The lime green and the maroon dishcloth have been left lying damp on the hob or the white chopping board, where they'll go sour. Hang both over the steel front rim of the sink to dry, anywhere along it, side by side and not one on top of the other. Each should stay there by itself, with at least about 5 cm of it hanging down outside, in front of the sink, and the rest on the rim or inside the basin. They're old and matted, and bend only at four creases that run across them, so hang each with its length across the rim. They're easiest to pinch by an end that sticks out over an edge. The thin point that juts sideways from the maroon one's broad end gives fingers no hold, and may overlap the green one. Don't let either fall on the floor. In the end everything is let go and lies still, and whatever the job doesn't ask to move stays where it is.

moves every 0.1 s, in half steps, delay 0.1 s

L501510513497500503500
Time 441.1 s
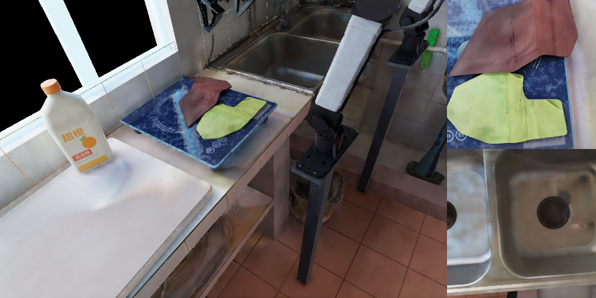C543 R609559556465588531566500575098 L493559423466589530567501574098

L499520525493500507500
L501546559483500514486
L497564583477498522486
L489578604470494532481
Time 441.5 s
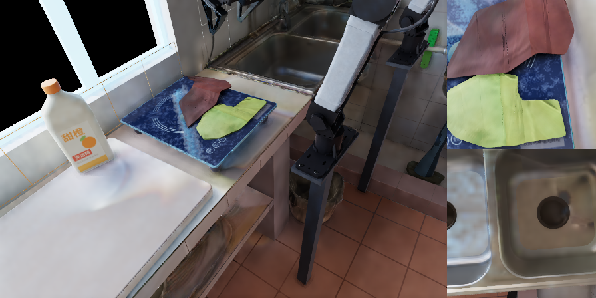C543 R609559556465588531566500575098 L495564430466590526571507570088

L476586614468488539488
L467590619466484543481
L465588619468482547487
L465586611471482547483
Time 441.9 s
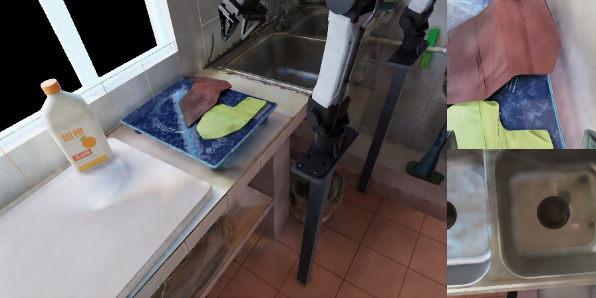C543 R609559556465588531566500575098 L497583452454588507572533561061

L466586604471482547489
L460584577478480543490
L453578558485478539500
L453552529495480532500
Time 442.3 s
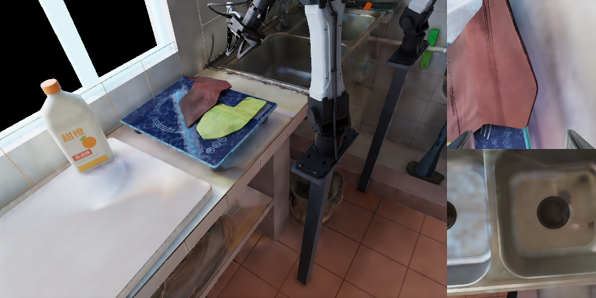C543 R609559556465588531566500575098 L495604466440580489563555554046

L460532513499482525500
L470506506504488518500
L479496501502490514500
L485496495500492511500
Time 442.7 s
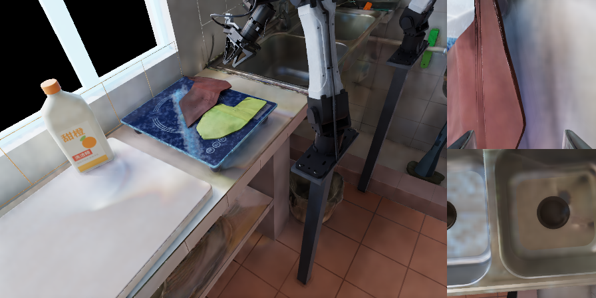C543 R609559556465588531566500575098 L492608469436575486556559558046

L487498493497494508500
L489498491496494507500
L489500491496496507500
L490500493496496504500
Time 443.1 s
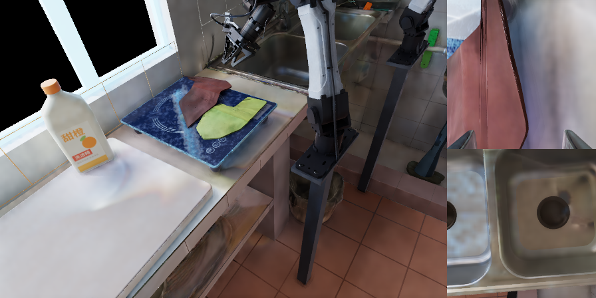C543 R609559556465588531566500575098 L491608469434573486554560559046

L494498494
L496498496
L496496498
L497496497
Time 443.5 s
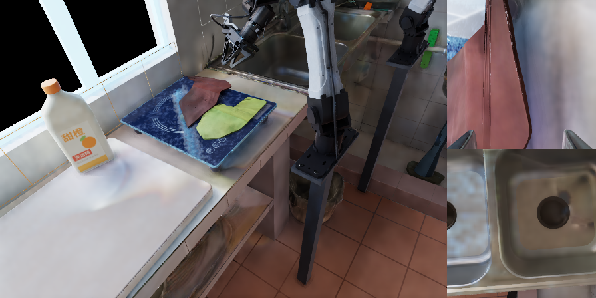C543 R609559556465588531566500575098 L491608469433572484552561559046

L499496499
hold
hold
hold
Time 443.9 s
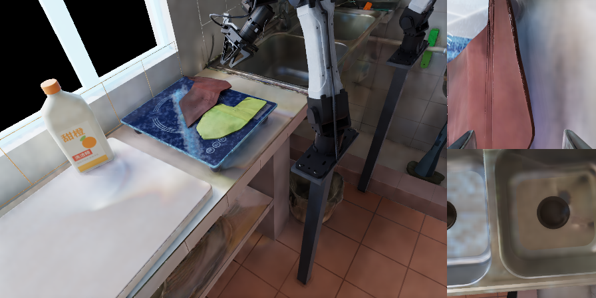C543 R609559556465588531566500575098 L490608469433572484552561560046

hold
hold
hold
hold
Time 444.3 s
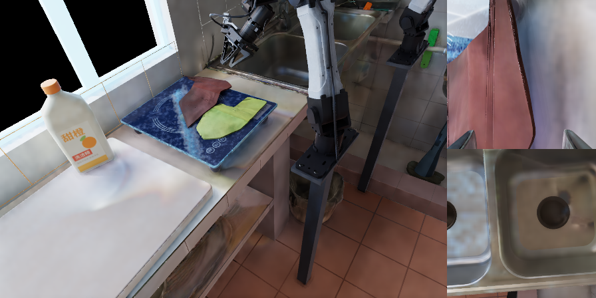C543 R609559556465588531566500575098 L490608468433572484552561559046

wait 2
L500506500496500504500
L499512499491500508500
L497530494478500518500
L497546491468500528500
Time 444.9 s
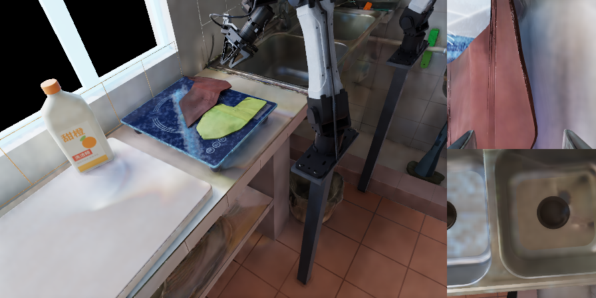C543 R609559556465588531566500575098 L489609468432571482551564558046

L495556486461500534500
L495554483458500537500
L487538471467500532500
L480524464474500528500
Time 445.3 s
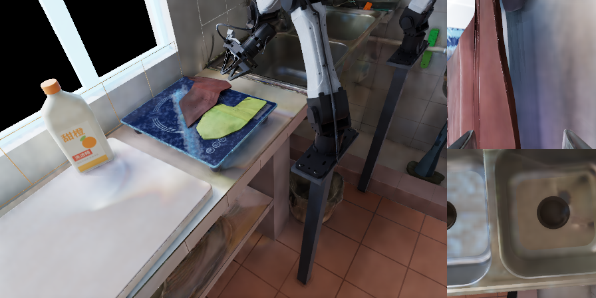C543 R609559556465588531566500575098 L488619466424557470541579545046

L475506463485502519500
L474506461491502514500
L474506464496502507500
L477496473500502506500
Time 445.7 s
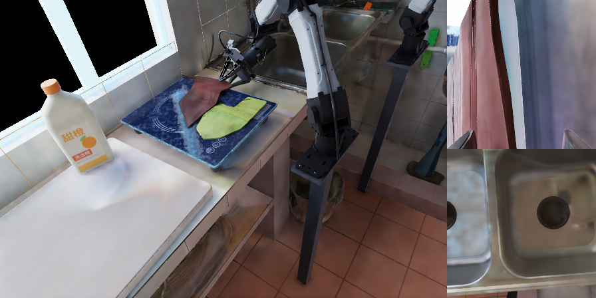C543 R609559556465588531566500575098 L485622461420548465535586537046

L485486487504502507500
L490478496507504507500
L493458498507504507500
L496442496503502506500
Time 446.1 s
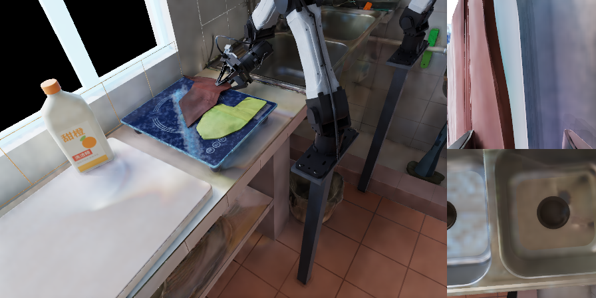C543 R609559556465588531566500575098 L483624459420548464535586536046

L497446494503502506460
L497456494501502504460
L497466494501502504476
L503486497
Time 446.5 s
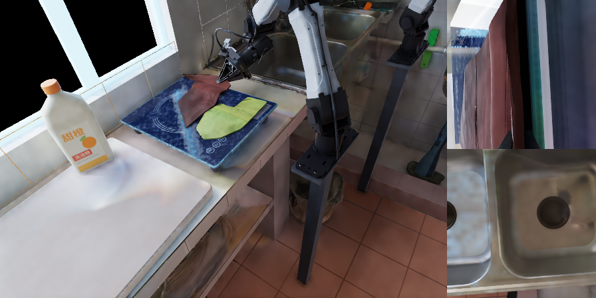C543 R609559556465588531566500575098 L482618458418545465532588536004

L504490499
L504490499
L503490497
L502476496
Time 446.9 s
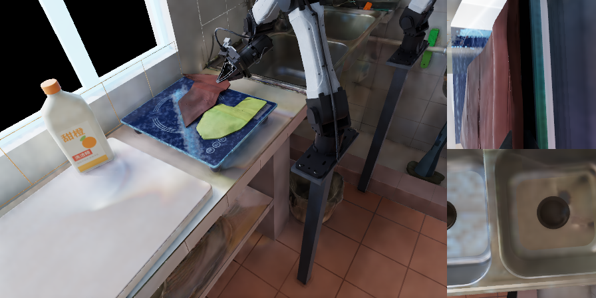C543 R609559556465588531566500575098 L482618459418545465533587536003

L497464491
L495428486500504497497
L493396481499506496497
L498360486502514493497
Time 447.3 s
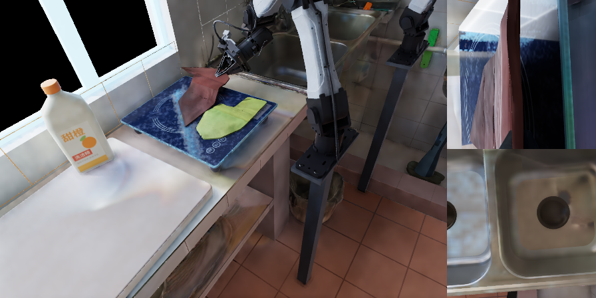C543 R609559556465588531566500575098 L482608458418547468534586539003

L503340494504522490497
L507340504506528486497
L511350509505530485497
L510394507499524484497
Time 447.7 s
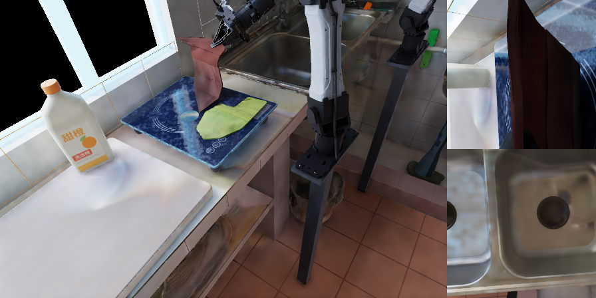C543 R609559556465588531566500575098 L482584458416551480540582542003

L508434506495520486497
L506478503492512488497
L501498501492508491497
L500498503497504494497
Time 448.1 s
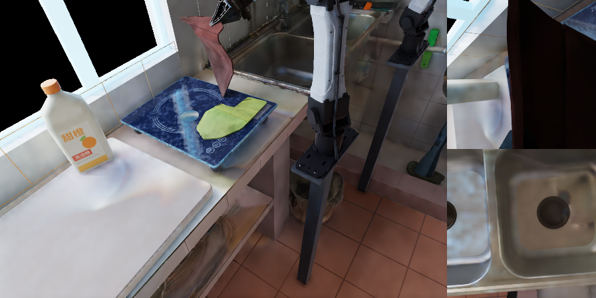C543 R609559556465588531566500575098 L484573458418556487548579537003

L497496506
L497494506
L496492507
L494492506
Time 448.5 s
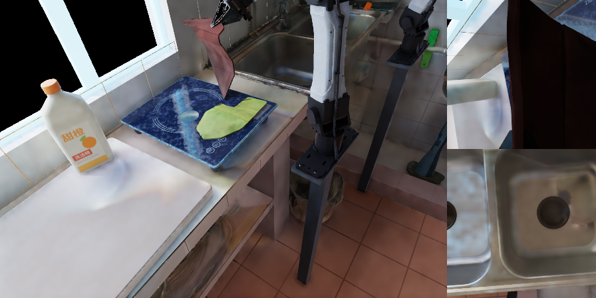C543 R609559556465588531566500575098 L484573458419557488550579535003

L496494504
L497498503
hold
hold
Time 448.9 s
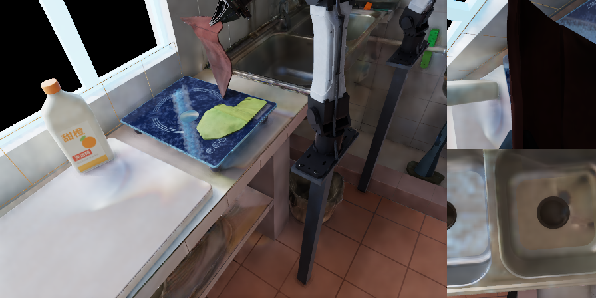C543 R609559556465588531566500575098 L483572458419557488550579536003

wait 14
L513500507500506500497
L525498512500514500497
L559492527500534500497
L588486538501550501497
L620474548504568502497
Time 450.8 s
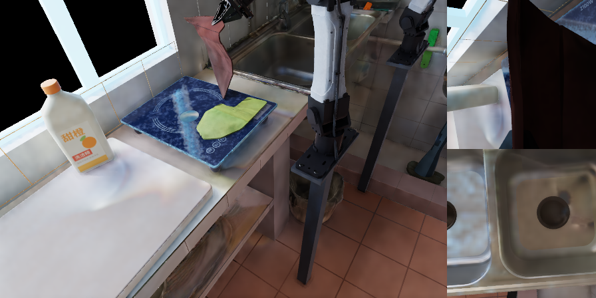C543 R609559556465588531566500575098 L487573460419558493553579530003

L633464556508576503497
L636466561510580502497
L636474567507580502497
L637490574506576503497
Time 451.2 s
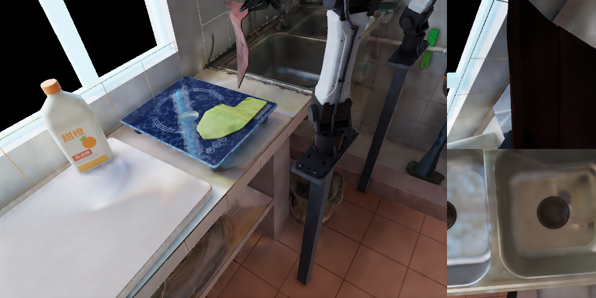C543 R609559556465588531566500575098 L510567469423557529561579506003

L640498580506572503497
L642508586506568503497
L645510588508564503497
L645512591510562504497
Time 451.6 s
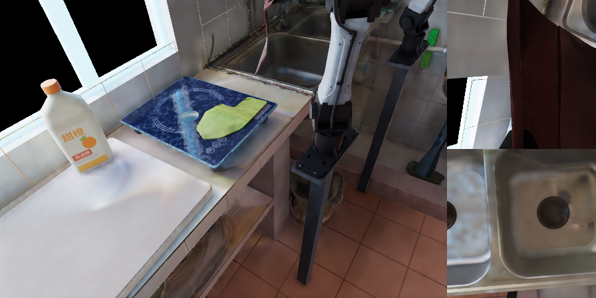C543 R609559556465588531566500575098 L529567479435556551559580486003

L648522594507562504497
L643534593507560504497
L642538588507558504497
L621560567510548504497
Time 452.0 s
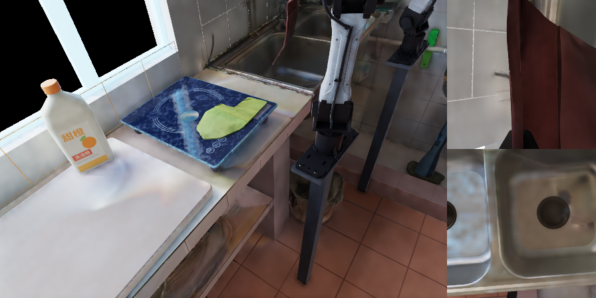C543 R609559556465588531566500575098 L551570491452555569550581470003

L605580549513540505497
L577614520514526506497
L559628507517516506497
L548630493522510506497
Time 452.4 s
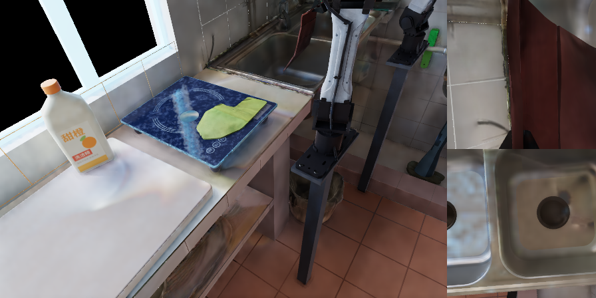C543 R609559556465588531566500575098 L564586495463554576540583461003

L540620487528504506497
L537600475532502508497
L536582468537500507497
L542558460538498508497
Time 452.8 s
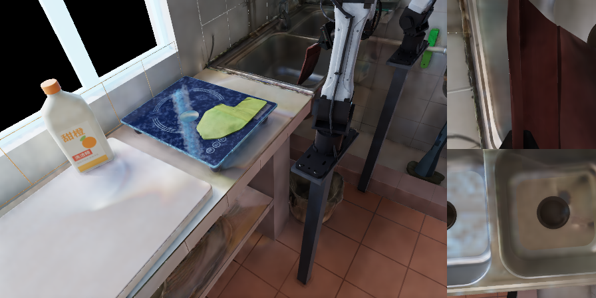C543 R609559556465588531566500575098 L570614489463549579530587460003

L545542454539496509497
L548524449539496509497
L547518442539494509497
L541514442537492509497
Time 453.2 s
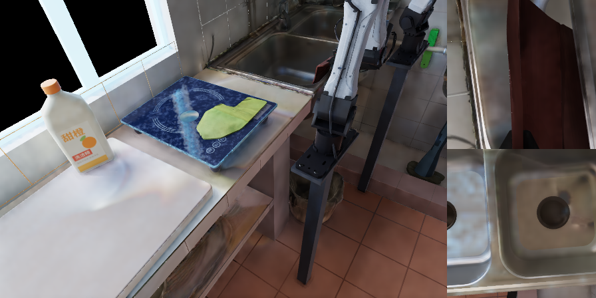C543 R609559556465588531566500575098 L580624481462537585521593469003

L537514446535492511497
L530512450531492509497
L524512452528492509497
L517508459522492506497
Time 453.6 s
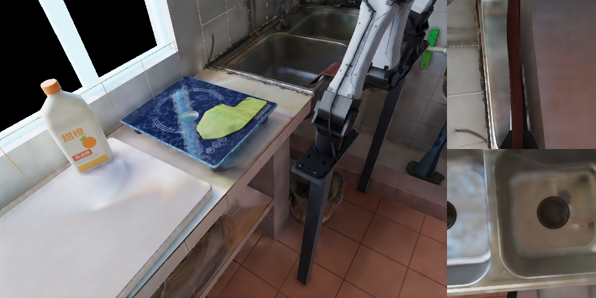C543 R609559556465588531566500575098 L586629475460525588514597479003

L516508465518494505497
L509502475516496502497
L506498483514496500497
L502492487511496497497
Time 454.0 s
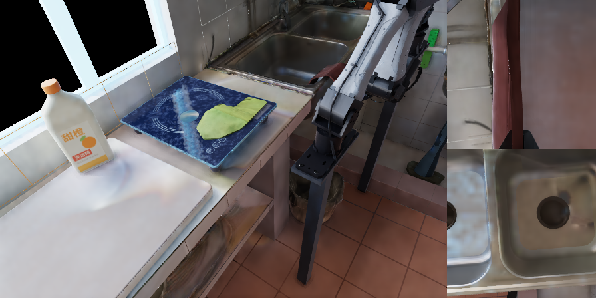C543 R609559556465588531566500575098 L589632471458518589509598485003

L502490490510498496497
L500490492507498496497
L500492492506498497497
L500494492
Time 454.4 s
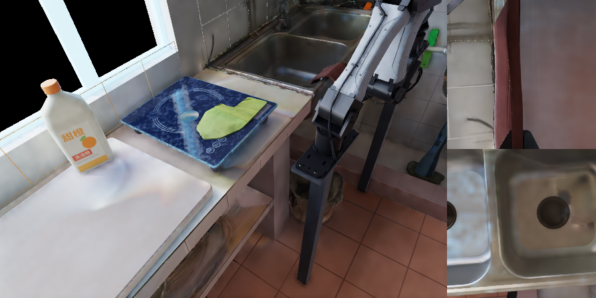C543 R609559556465588531566500575098 L589632471457516589510599487003

L500494492
L500496492
L500496494
L499498496
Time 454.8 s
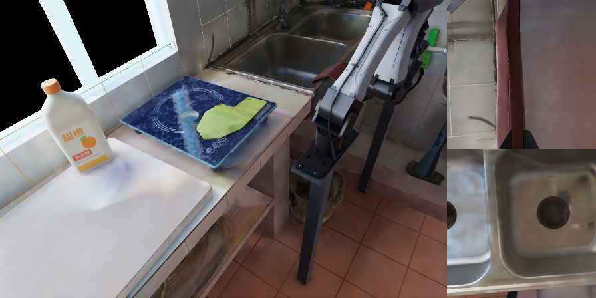C543 R609559556465588531566500575098 L590631470457515589510599488003

L497500497
L497500497
L497502497
L497502497
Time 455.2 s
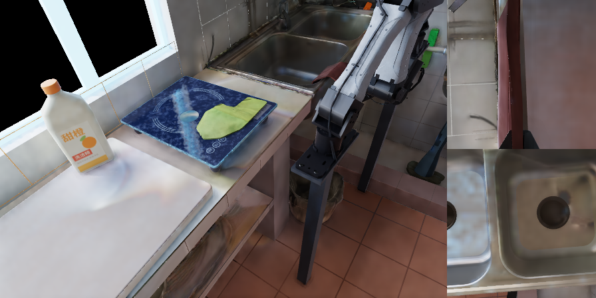C543 R609559556465588531566500575098 L590631470457515589510599489003

L497502497
L497502497
hold
hold
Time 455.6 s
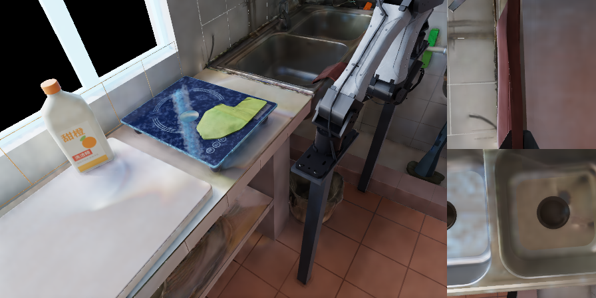C543 R609559556465588531566500575098 L589631470457515589511599489003

hold
hold
L500500500500500500540
L500500500500500500540
L500500500500500500533
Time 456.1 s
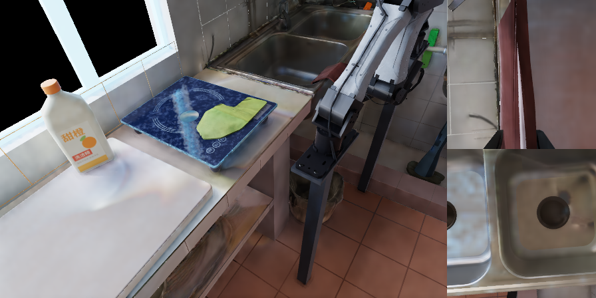C543 R609559556465588531566500575098 L589631470457515589511599489042

L500500500500500500508
hold
hold
hold
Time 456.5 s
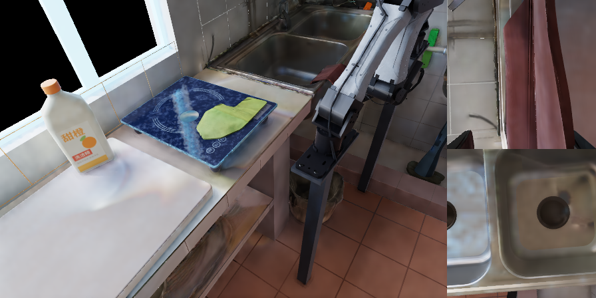C543 R609559556465588531566500575098 L589631470457515589511599489049

hold
L500504500
L500508497499500499500
L502520496494502494500
L503532492492502491500
L503544489488502490500
L506552489483502488500
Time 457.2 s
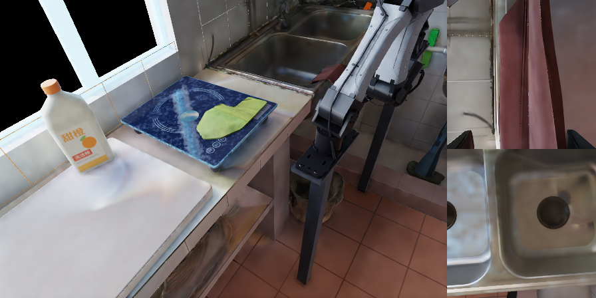C543 R609559556465588531566500575098 L589634468457517588515598489049

L506558494481504485500
L507558499479504481500
L503558506477504475500
L498560513474502472500
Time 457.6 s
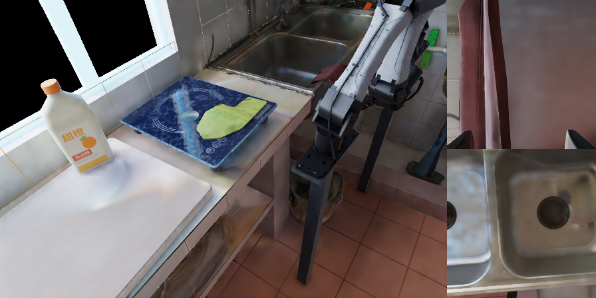C543 R609559556465588531566500575098 L589640466460527588523596481049

L491556520472502474500
L482550525472500474500
L484540526475502474500
L482532525477502475500
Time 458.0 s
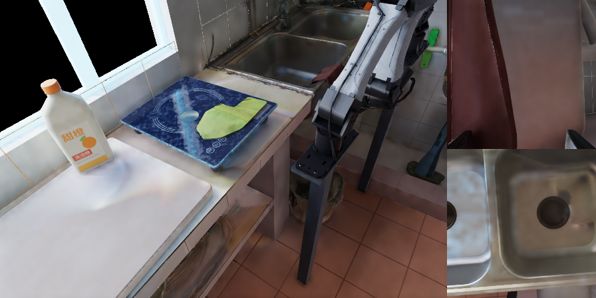C543 R609559556465588531566500575098 L586646469462539584533590473049

L488522520481504480500
L493514515485504484500
L501504510489504488500
L505498509493504490500
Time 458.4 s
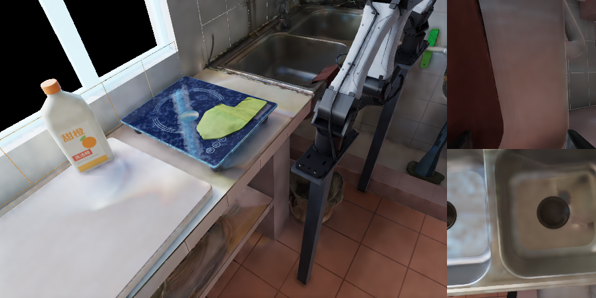C543 R609559556465588531566500575098 L583651471465549580540585466049

L504496507496504493500
L503494506496502496500
L500494506
L500492508
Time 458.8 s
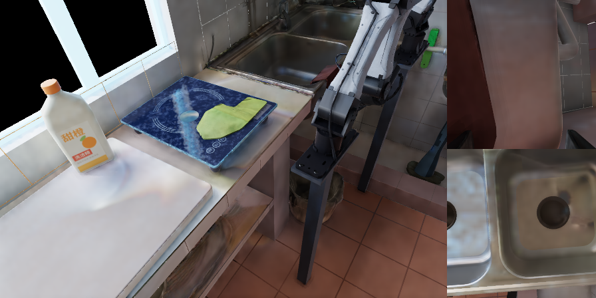C543 R609559556465588531566500575098 L584651471468551580541584464049

L500494508
L501496504
hold
hold
